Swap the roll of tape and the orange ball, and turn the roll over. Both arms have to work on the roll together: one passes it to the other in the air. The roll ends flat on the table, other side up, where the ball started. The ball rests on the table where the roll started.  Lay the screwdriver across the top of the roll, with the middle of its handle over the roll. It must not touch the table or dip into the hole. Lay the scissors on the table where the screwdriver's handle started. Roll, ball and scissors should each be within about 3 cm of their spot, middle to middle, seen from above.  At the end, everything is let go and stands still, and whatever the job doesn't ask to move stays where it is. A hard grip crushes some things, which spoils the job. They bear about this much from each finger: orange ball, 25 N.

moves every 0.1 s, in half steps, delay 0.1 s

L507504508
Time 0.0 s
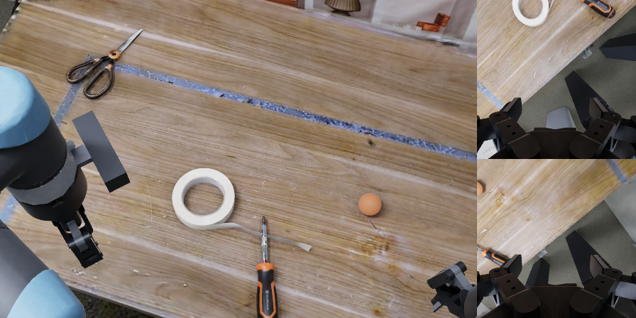C562 R569686286501600499552499414085 L450685323501600499549499413085

L524518531
L547538561500498500500
L567564593501496502500
L580588614501494502500
L585614625501494502500
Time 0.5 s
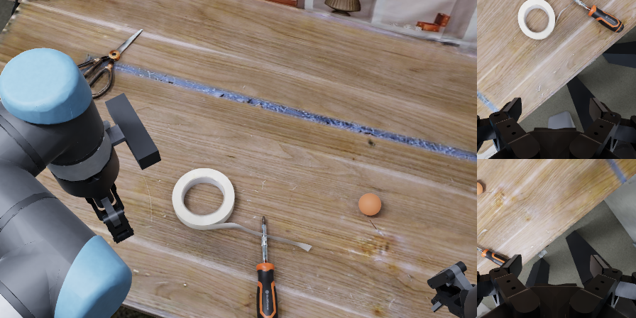C562 R569686286501600499552499414085 L462695338501600500550499414085

L582638628500494500500
L574656624501494502500
L561664614499494502500
L547660597499494502500
L533646576
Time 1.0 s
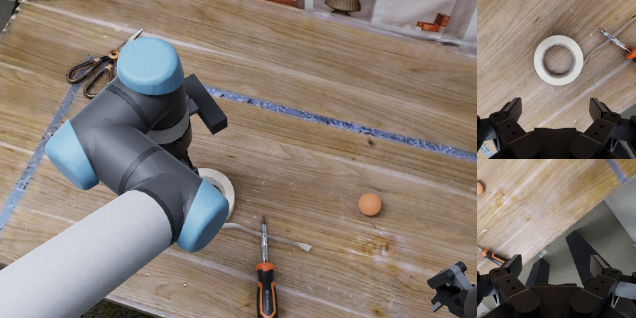C562 R569686286501600499552499414085 L477725363500600500554500416085

L520618555500496500500
L509576531
L501536512
L499512502
L498504501
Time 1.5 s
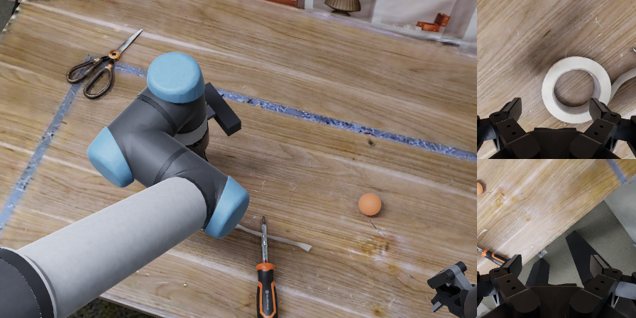C562 R569686286501600499552499414085 L481744373500600500555500417085

L498504499
L498504499
L496504499
L496504499
L498504499
L497504497
L497504497
L497504497
L498504499
L498504499
L498504499
L498504499
L498504499
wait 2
R503502510
R513512538500502500500
R526526580500504500500
R534548621500508500500
R533570653500510500500
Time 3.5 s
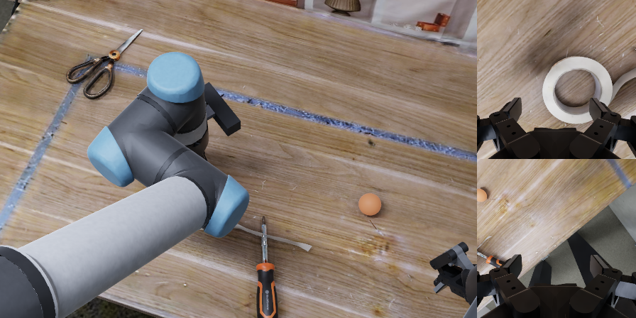C562 R572690299501600499550499413085 L481745373500600500556500417085

R522598675500510500500
R507622688501510502500
R488644687501510502500
R472658675501512502500
R458662654500510500500
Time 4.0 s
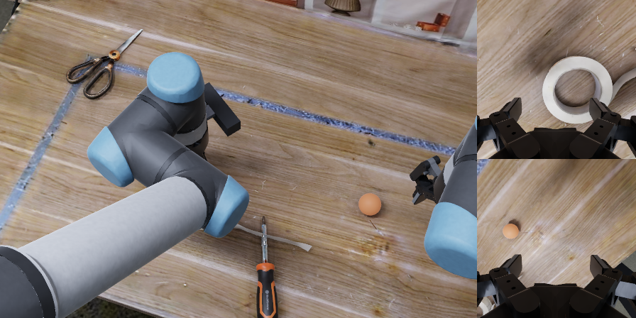C562 R573719340500600500542500409085 L481745373500600500556500417085

R451650625500508500500
R454624591500506500500
R470580553
R486536523
R495508506
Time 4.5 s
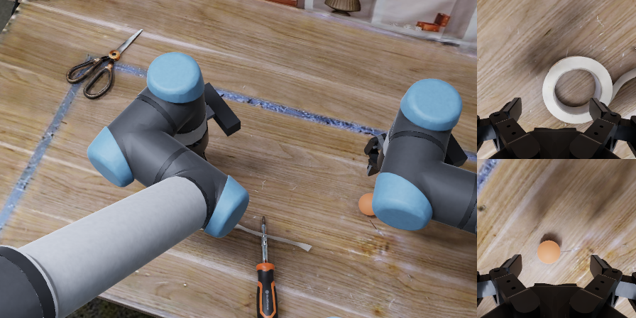C562 R566742358500600500538500407085 L481745373500600500556500417085

hold
hold
hold
R490512503500500500473 L495508506500500500460
R483520507500500500473 L493516511500500500460
R485520505500500500474 L493516511500500500461
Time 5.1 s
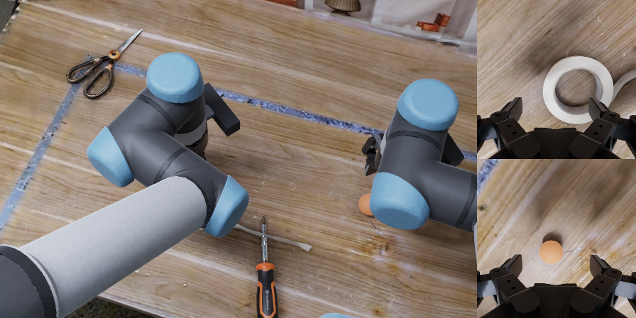C562 R564744359500600500538500407071 L480746373500600500556500417069

R490522503500500500488 L496516507500500500475
R494528500 L498520507500500500489
R494528500 L500520506
R496528499 L499522504
R496530499 L499522502
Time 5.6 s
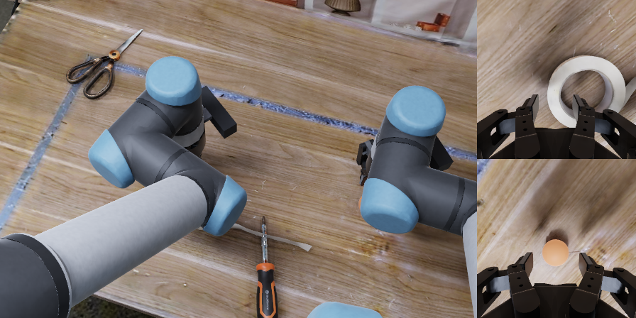C562 R563749360500600500538500407058 L479750375500600500556500417044

R496530499 L499522502
R497530497 L501522502
R497532497 L501524502
R497530497 L501522502
R499522496 L501516502
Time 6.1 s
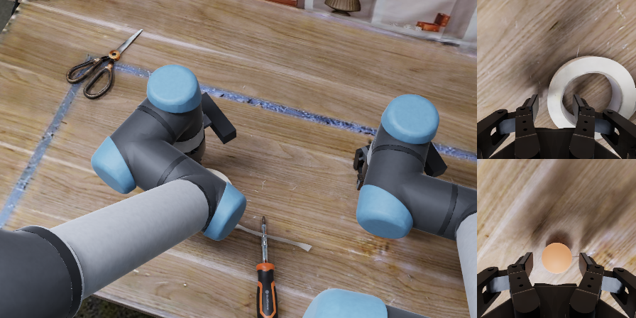C562 R562755360500600500538500407058 L479756375500600500556500417044

R499516496 L501512502
R499514496 L500508500
R499512498 L500504500
R499508496 L502502501
R499506496
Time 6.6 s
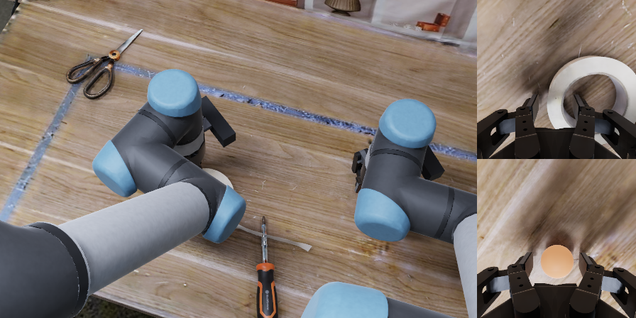C562 R562757360500600500538500407058 L479758375500600500556500417044

R499504496
L502498501
R499502498500500500480 L502496501502500499460
R500500500500500500480 L502496501502500499460
R500500500500500500480 L502496501502500499460
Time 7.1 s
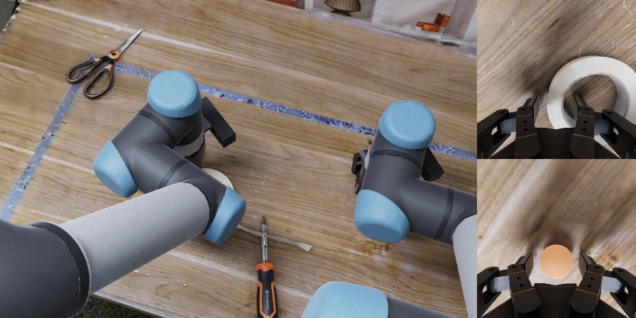C562 R562757360500600500538500407044 L479758375500600500556500417027

R500500500500500500494 L502496501500500500472
L502496501500500500479
L502496501500500500479
R499490498 L502478501501500498479
R499482498 L502460501503500497490
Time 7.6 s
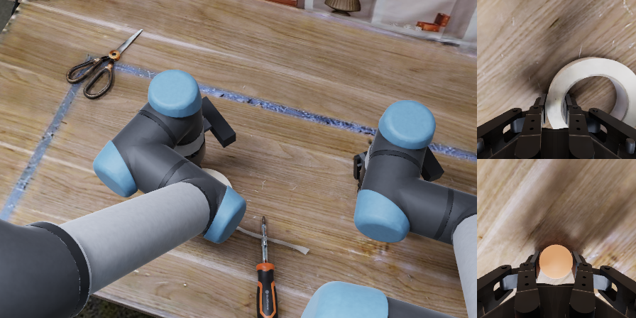C562 R562757360500600500538500407038 L479758375500600499556500417020

R492470500 L502440501512500484490
R486466502 L501434502519500473490
R474460504 L496430499525500464490
R468458503 L491428497525500464490
R462456505 L483430492525500464490
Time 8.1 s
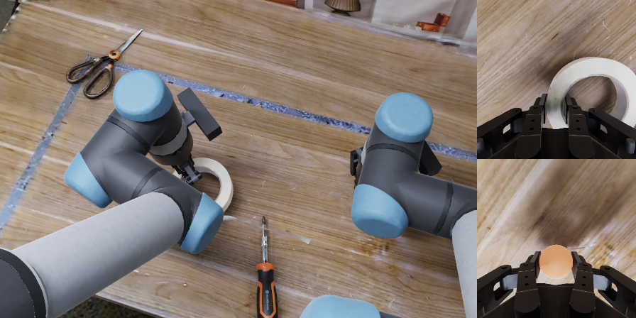C562 R558751360500600500538500407038 L478745374519597513556500417020

R462456505 L478430490525500464490
R462456507 L471434488525500464490
R462456507 L469436486525500464490
R464456504 L466438485525500465490
R464456504 L466438483525500464490
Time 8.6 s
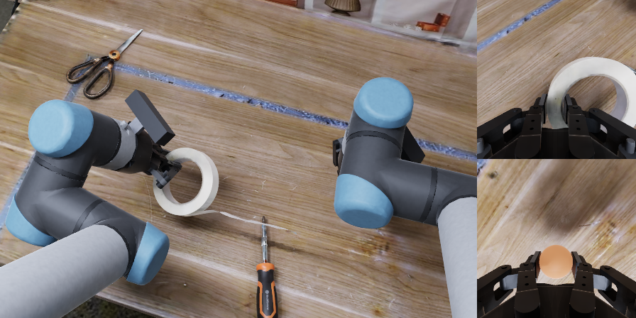C562 R549743361500600500538500407038 L472731371545584530556500417020

R464456504 L466438483525500464490
R462454505 L466438483525500464490
R462454505 L466438483525500465490
R462454505 L464438484525500464490
R462456505 L464440484525500464490
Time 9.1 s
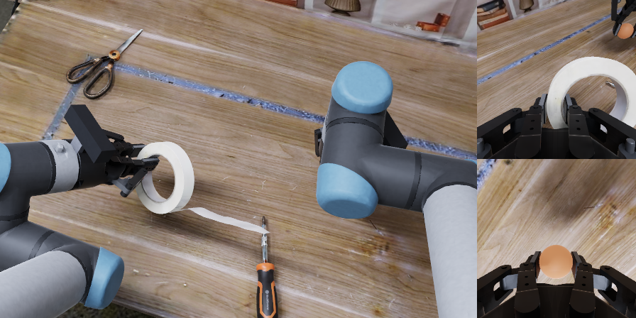C562 R540734361500600500538500407038 L463718367566561544556500417020

R462456505 L463442482525500464490
R462456505 L465444481525500465490
R462456505 L463444482523500464490
R461456503 L463444482523500464490
R464456504 L463444480523500464490
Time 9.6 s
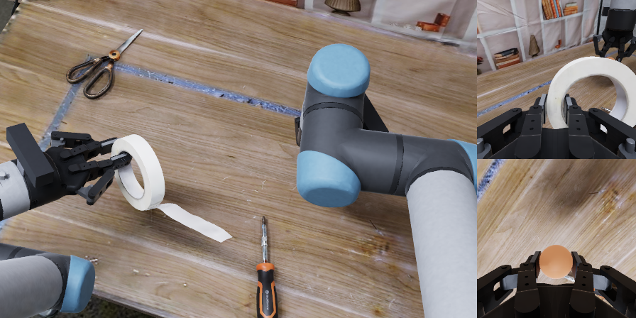C562 R532726362500600500538500407038 L455705363579530553556500417020

R464456504 L465444481523500466490
R466458504 L466446483523500466490
R471464502 L472456490519500473490
R478470502 L479466492515500479490
R488480501 L491482497507500489490
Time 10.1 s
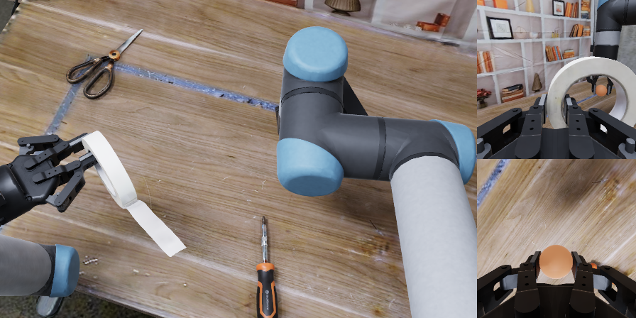C562 R524719362500600500538500407038 L448694360583502556556501417020

R496488501 L496492499
R501492502
R501494502
R500494500
R502494499
R502494499
R500494500
R500494500
R500494500
R502494499
R502494499
R502496501
hold
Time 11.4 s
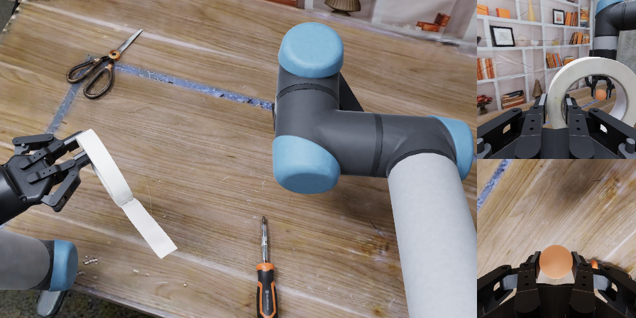C562 R524718362500600500538500407038 L447694360583500556556500417020

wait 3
R455538511500494500500
R349626526500476500500
R254708520500462500500
R314658507498472501500
R373612487498482501500
R452544491498492501500
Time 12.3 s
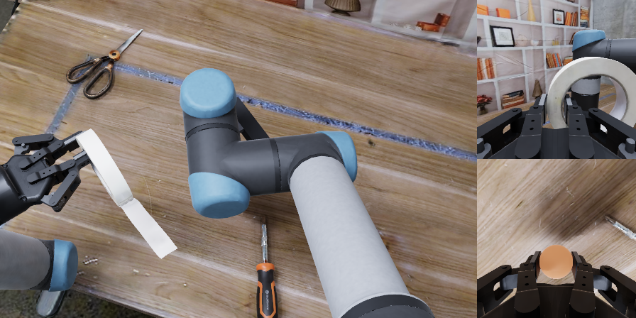C562 R490745366500600500554500416038 L447694360583500556556500417020

R462536492500494500500
R498504499
R498504499
R499504498
hold
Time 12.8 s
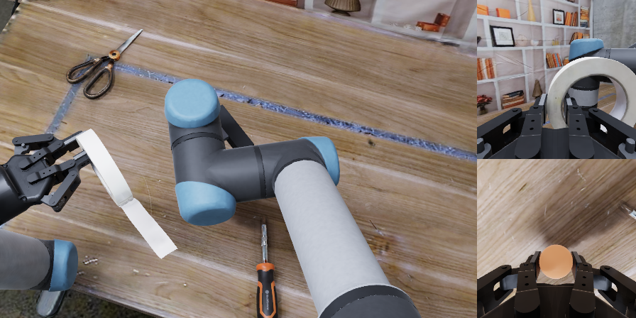C562 R486750365500600500556500417038 L447694360583500556556500417020

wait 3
R499514498
R500526500
R500534500
R500534500
R499526498
R499520498
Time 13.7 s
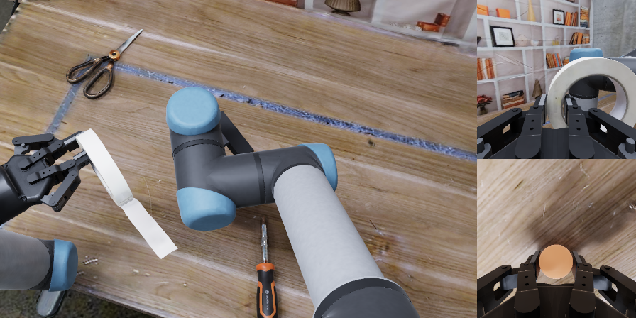C562 R486756365500600500556500417038 L447693360583500556556500417020

R499512498
R499510498
R499506498500500500517
R499506498498500501517
R499504498498500501516
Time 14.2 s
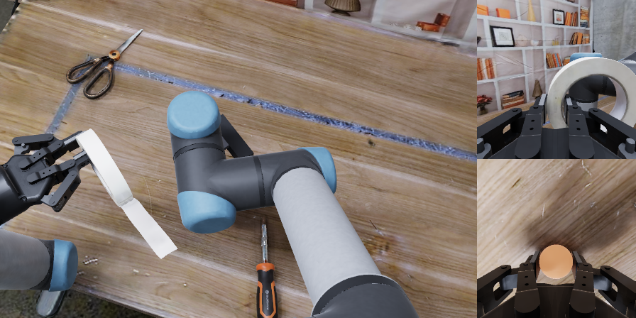C562 R486757365500600500556500417050 L447693360583500556556500417020

R500504500500500500506
R500480500
R500458500
R498442499491500511500
R496440499484500523500
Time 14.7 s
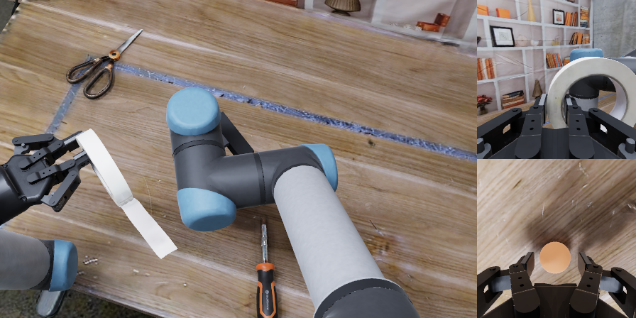C562 R486753364499600499556500417055 L447693360583500556556500417020

R493440498479500533500
R493438496477500536500
R489440493477500536500
R489440491478500538500
R486442489478500538500
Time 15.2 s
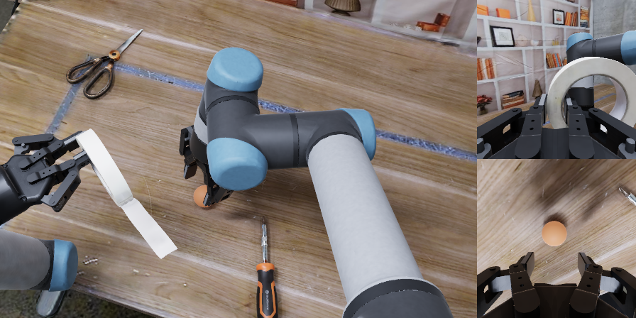C562 R483740362471594480556499417055 L447693360583500556556500417020

R486440487478500538500
R483444484477500536500
R482448482475500536500
R482450482475500536500
R482450482475500536500
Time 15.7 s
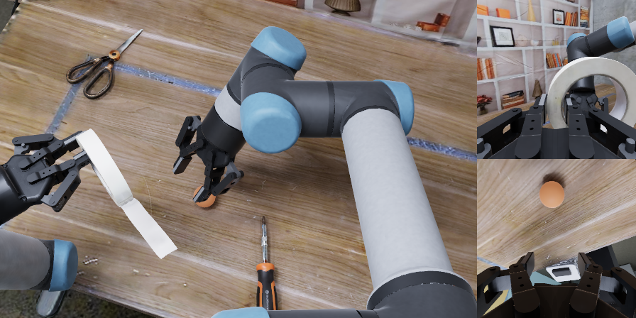C562 R479728358446576463556500417055 L447693360583500556556500417020

R480452481477500536500
R480452481475500536500
R480452481475502536500
R482452482475502536500
R482452482477500536500
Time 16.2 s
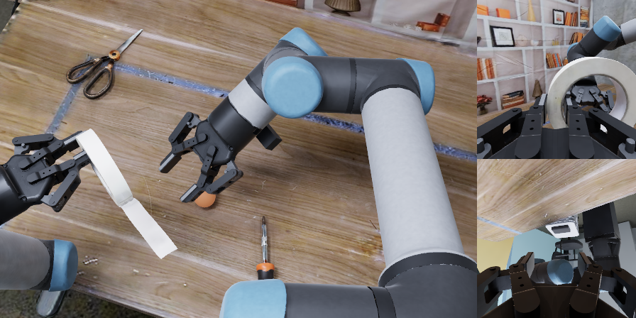C562 R475716353428548451556499417055 L447693360583500556556500417020

R482452482475500536500
R482452482475500536500
R482452482475502536500
R483454484477500536500
R483454484479500535500
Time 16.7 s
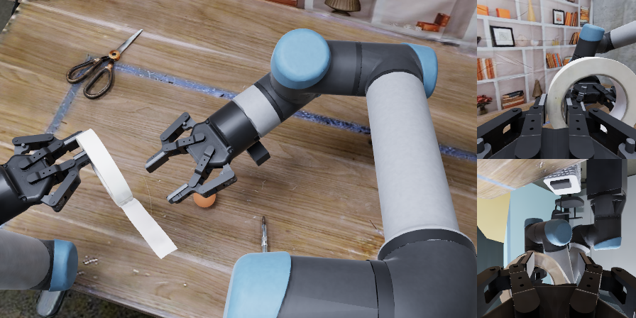C562 R471705348418515445556499417055 L447693360583500556556500417020

R483464486485500525500
R481470487489502518500
R477476484493500506500
R474476483
R469476480
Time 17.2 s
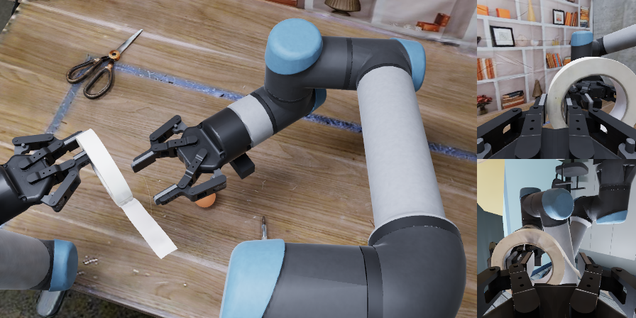C562 R466698345417500444556499417055 L447693360583500556556500417020

R469474480
R469474480
R471474479
R481482487
R490488495
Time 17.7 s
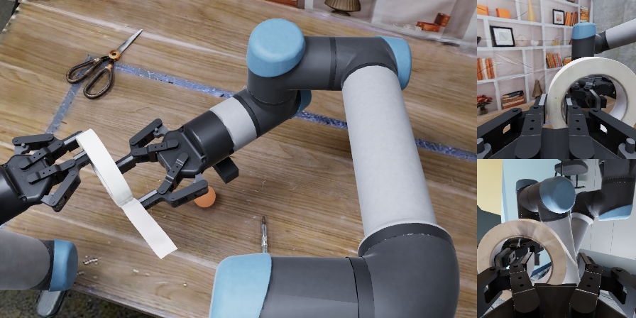C562 R460694341417500444556499417055 L447693360583500556556500417020

R498494499
R498496499
hold
R500496500
R500496500
R499496498
R498496499
R500496500
R500496500
R500496500
R500496500
R500496500
R500496500
R500496500
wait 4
R495496497
R492492494
R492494494
R497498497
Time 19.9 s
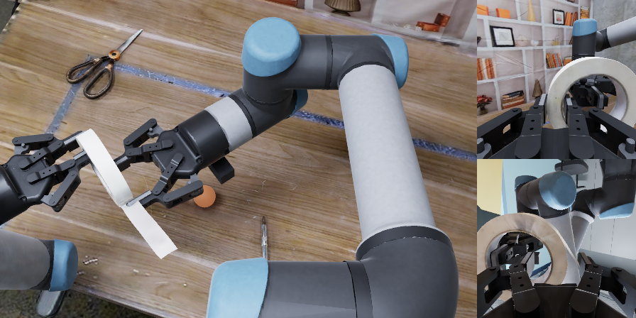C562 R459692340417500444556500417055 L447693360583500556556500417020

hold
hold
R498500499500500500460
R498500499500500500460
R498500499500500500460
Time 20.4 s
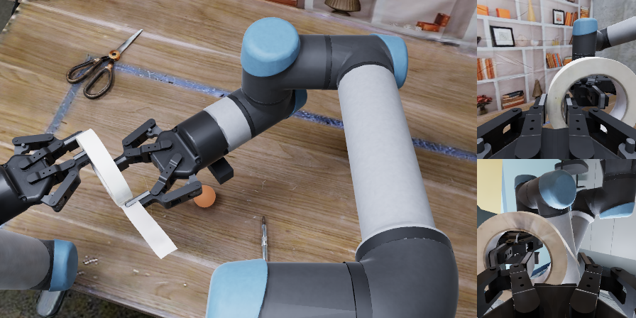C562 R459692340417500444556500417041 L447693360583500556556500417020

R499502498500500500460
R499502498500502500473
R500500500500500500500 L500500500
L500500500
hold
